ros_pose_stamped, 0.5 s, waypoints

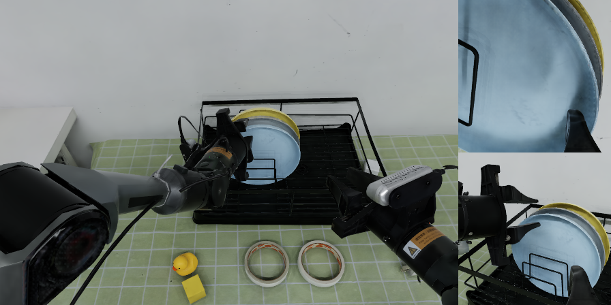R 328 -126 257, 88 45 -18, 44 -90 -8, 30. L 502 19 199, 89 -34 -31, 40 22 89, 32. Camera 23 31 669, 67 3 -74, -1 -100 -5
right_pose: {position: {x: 0.3285, y: -0.1262, z: 0.2568}, orientation: {x: -0.753, y: -0.148, z: -0.617, w: 0.175}}
right_gripper: {position: 0.0300}
left_pose: {position: {x: 0.5018, y: 0.0191, z: 0.1986}, orientation: {x: 0.575, y: 0.571, z: 0.240, w: 0.534}}
left_gripper: {position: 0.0320}

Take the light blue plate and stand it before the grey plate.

right_pose: {position: {x: 0.3284, y: -0.1263, z: 0.2558}, orientation: {x: -0.755, y: -0.148, z: -0.614, w: 0.176}}
right_gripper: {position: 0.0304}
left_pose: {position: {x: 0.4456, y: 0.0382, z: 0.2455}, orientation: {x: 0.576, y: 0.572, z: 0.235, w: 0.535}}
left_gripper: {position: 0.0402}
